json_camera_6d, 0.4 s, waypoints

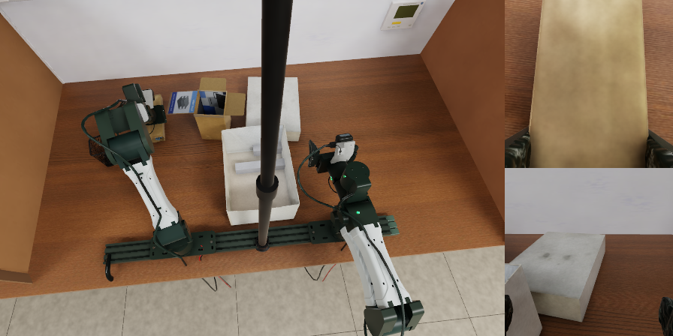R 224 -81 827, -21 -83 52, 98 -16 13, 93. L -389 -205 1072, -11 -17 98, 98 -18 8, 65. Camera 890, -2 -46 -89
{"right": {"position": [0.224, -0.081, 0.827], "rotation": [0.020, -0.535, -0.845, 0.979, -0.163, 0.126], "gripper": 0.093}, "left": {"position": [-0.389, -0.205, 1.072], "rotation": [-0.161, -0.970, -0.184, 0.980, -0.179, 0.082], "gripper": 0.065}}

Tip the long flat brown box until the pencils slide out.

{"right": {"position": [0.224, -0.081, 0.827], "rotation": [0.020, -0.535, -0.845, 0.979, -0.163, 0.126], "gripper": 0.093}, "left": {"position": [-0.398, -0.178, 1.041], "rotation": [-0.229, -0.945, -0.234, 0.959, -0.261, 0.114], "gripper": 0.024}}
